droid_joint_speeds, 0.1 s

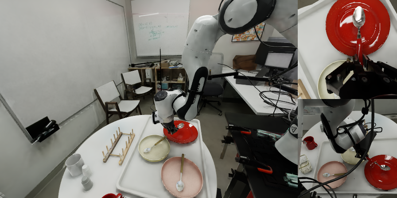R joints -12 49 -3 -115 -46 155 -34, 511 -165 101, -11 -32 -94, -90 44 -5, 18. Camera 424 460 670, 30 -84 -44, -95 -30 -7

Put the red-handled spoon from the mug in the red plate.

[0.07, 0.35, -0.12, 0.20, -0.15, 0.11, 0.09, 1.00]
